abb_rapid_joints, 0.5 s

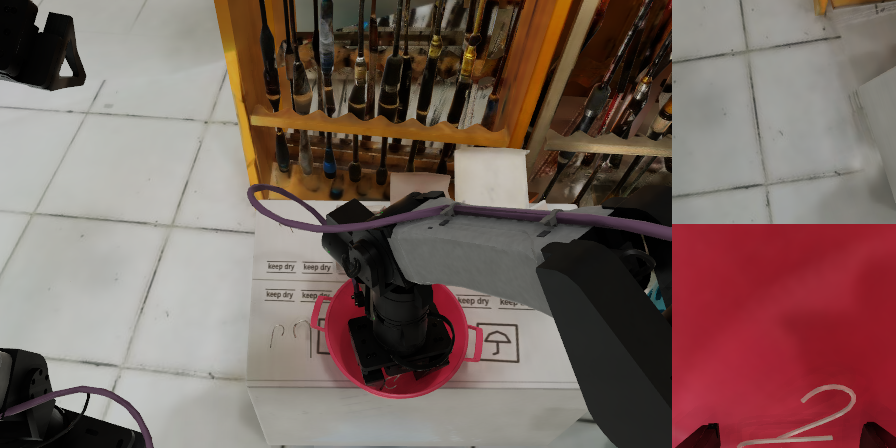R joints 53 117 73 -56 -4 23, 184 -50 16, -15 -9 -98, 50 -87 1, 44. L joints 13 74 90 -78 5 11, 275 362 312, 48 2 -88, 2 -100 -2, 90. Camera -73 -47 676, 56 16 -82, 27 -96 0
T_ROB_R: MoveAbsJ [53.0,117.1,73.4,-56.0,-3.7,22.7], vmax, fine, tool0;
T_ROB_R: g_MoveTo 43.6;
T_ROB_L: MoveAbsJ [13.5,74.1,90.2,-78.0,5.0,11.2], vmax, fine, tool0;
T_ROB_L: g_MoveTo 89.6;

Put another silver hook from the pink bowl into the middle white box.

T_ROB_R: MoveAbsJ [52.8,118.8,74.1,-56.4,-3.6,22.5], vmax, fine, tool0;
T_ROB_R: g_MoveTo 20.2;
